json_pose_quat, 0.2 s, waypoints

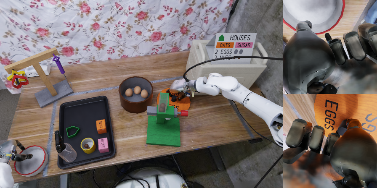R 626 -192 34, 0 0 -100, -85 -53 0, 24, tips 2 -155 238, 2 -189 240, 9 -149 145, 31 -153 139, 49 -153 126. L 411 573 69, 15 -13 -98, 66 75 0, 42, tips -35 146 228, -35 201 226, -17 158 128, 3 162 122, 21 171 111. Camera 48 100 885, 60 -10 -80, -16 -99 0
{"right": {"position": [0.626, -0.192, 0.034], "rotation": [0.002, 0.875, -0.484, 0.000], "gripper": 0.024, "thumb": [0.002, -0.155, 0.238], "index": [0.002, -0.189, 0.240], "middle": [0.009, -0.149, 0.145], "ring": [0.031, -0.153, 0.139], "little": [0.049, -0.153, 0.126]}, "left": {"position": [0.411, 0.573, 0.069], "rotation": [0.094, 0.348, 0.932, -0.037], "gripper": 0.042, "thumb": [-0.035, 0.146, 0.228], "index": [-0.035, 0.201, 0.226], "middle": [-0.017, 0.158, 0.128], "ring": [0.003, 0.162, 0.122], "little": [0.021, 0.171, 0.111]}}

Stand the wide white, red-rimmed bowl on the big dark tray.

{"right": {"gripper": 0.000, "thumb": [0.002, -0.154, 0.238]}, "left": {"position": [0.433, 0.603, 0.065], "rotation": [0.019, 0.367, 0.930, -0.005], "gripper": 0.041}}
